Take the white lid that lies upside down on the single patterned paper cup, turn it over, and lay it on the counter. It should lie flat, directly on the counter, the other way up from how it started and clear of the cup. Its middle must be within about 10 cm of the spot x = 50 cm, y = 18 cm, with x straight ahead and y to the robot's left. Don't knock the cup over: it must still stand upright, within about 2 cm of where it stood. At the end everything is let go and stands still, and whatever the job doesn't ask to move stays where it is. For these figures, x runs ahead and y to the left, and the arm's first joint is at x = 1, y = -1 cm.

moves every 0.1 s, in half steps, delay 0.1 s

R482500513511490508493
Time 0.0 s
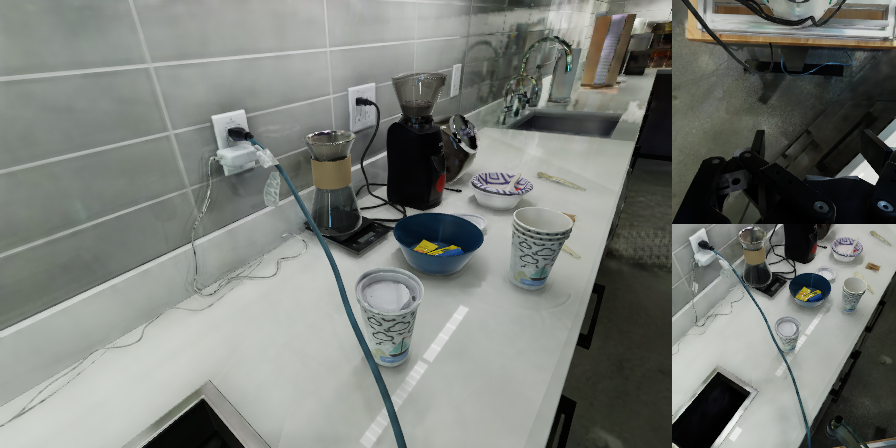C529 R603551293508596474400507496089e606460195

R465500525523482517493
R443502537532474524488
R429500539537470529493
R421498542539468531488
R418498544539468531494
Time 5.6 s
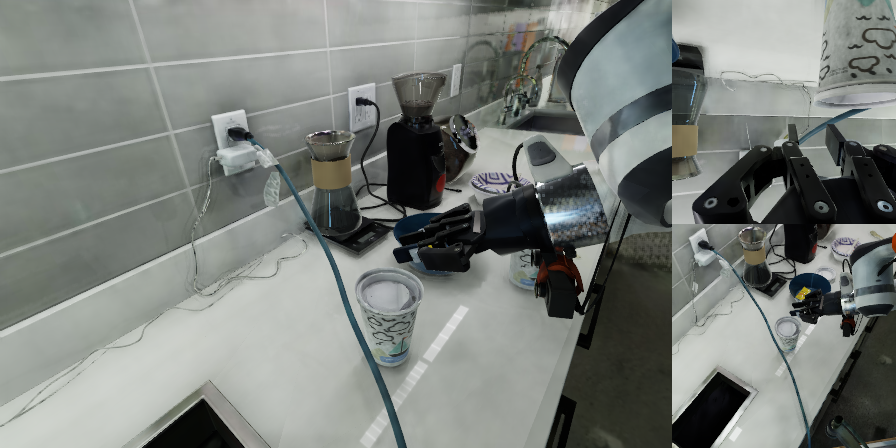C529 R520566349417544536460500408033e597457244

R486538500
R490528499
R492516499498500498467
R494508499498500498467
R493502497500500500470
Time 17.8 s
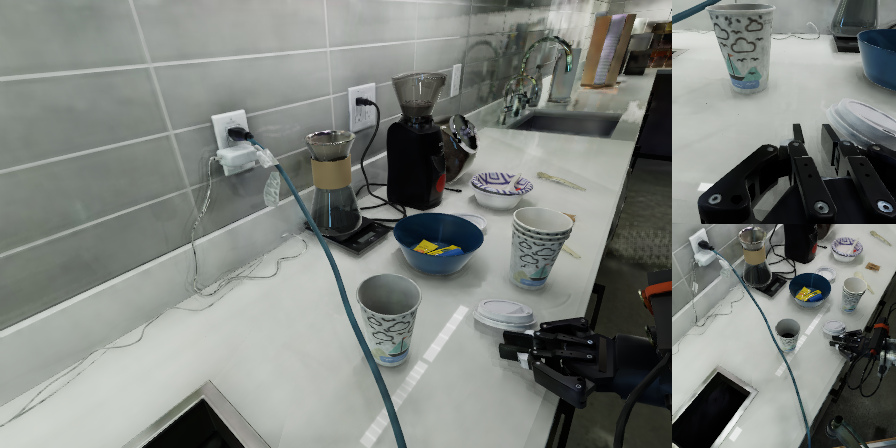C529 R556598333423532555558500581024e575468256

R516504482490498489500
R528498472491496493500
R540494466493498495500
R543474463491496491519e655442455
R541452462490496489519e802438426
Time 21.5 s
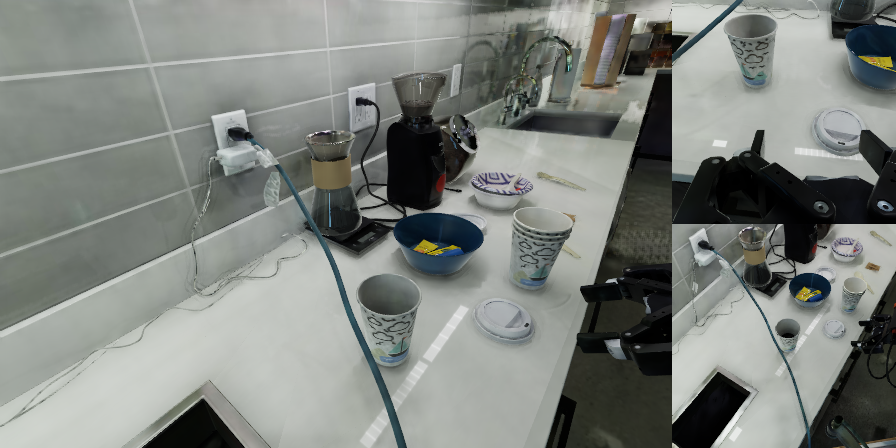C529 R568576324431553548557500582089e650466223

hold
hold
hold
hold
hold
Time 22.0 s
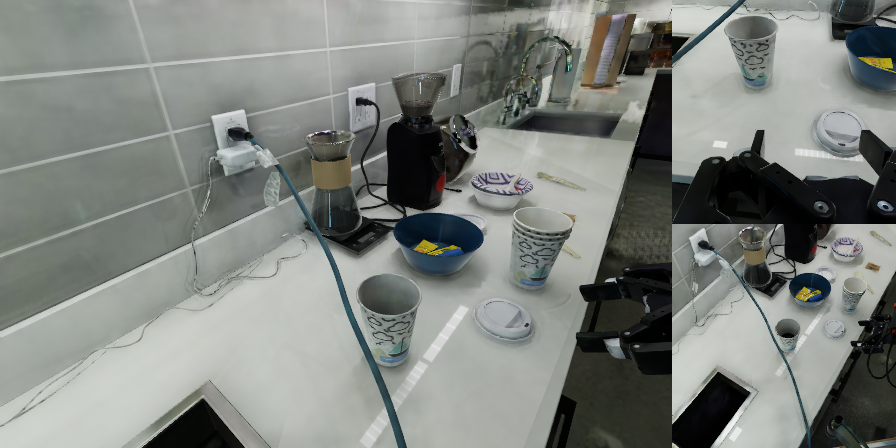C529 R568576324430553548557500582089e650466223

done
